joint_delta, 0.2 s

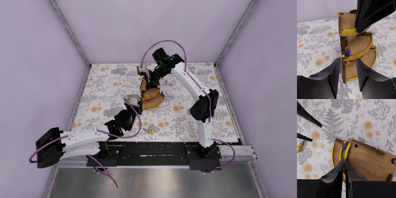R joints 33 122 128 -72 -45 -56, 335 36 228, -14 75 -65, 98 18 0, 4. L joints -62 62 26 34 -46 -2, 260 82 212, 96 -27 -3, -27 -96 1, 29. Camera -121 10 858, 51 2 -86, 1 -100 -2

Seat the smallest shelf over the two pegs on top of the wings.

R500504505500502502496 L500500500500500500501
